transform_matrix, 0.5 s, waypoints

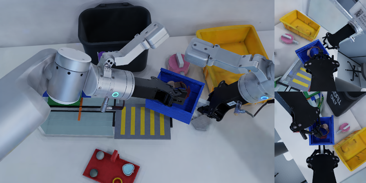R 508 -185 152, 21 40 -89, 89 -46 0, 10. L 526 -129 184, 12 -85 -51, -81 -38 44, 2. Camera 203 -19 744, 51 -2 -86, -4 -100 0
right matrix: 0.405 0.890 0.208 0.508 0.793 -0.455 0.404 -0.185 0.455 0.001 -0.891 0.152; gripper: 0.010
left matrix: 0.569 -0.813 0.120 0.526 -0.359 -0.377 -0.854 -0.129 0.740 0.443 -0.507 0.184; gripper: 0.002

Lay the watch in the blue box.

right matrix: 0.406 0.890 0.208 0.508 0.792 -0.456 0.405 -0.185 0.456 0.000 -0.890 0.152; gripper: 0.000
left matrix: 0.573 -0.812 0.115 0.524 -0.361 -0.376 -0.853 -0.130 0.736 0.447 -0.509 0.178; gripper: 0.000
